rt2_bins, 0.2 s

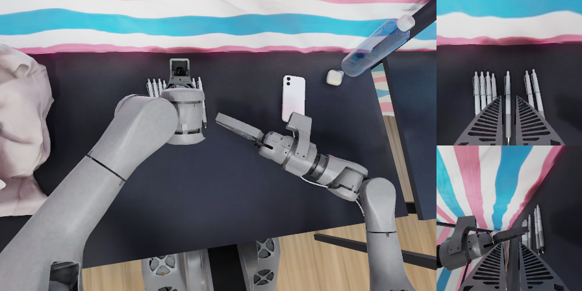R 452 -10 95, 55 83 -13, 9 -21 -97, 29. L 536 91 33, 41 -3 -91, -6 -100 0, 24. Base. Camera 259 126 779, 18 -17 -97, -13 -98 14

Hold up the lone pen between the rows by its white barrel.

0 128 128 128 128 128 128 191 127 128 125 128 128 129 205 128 128 128
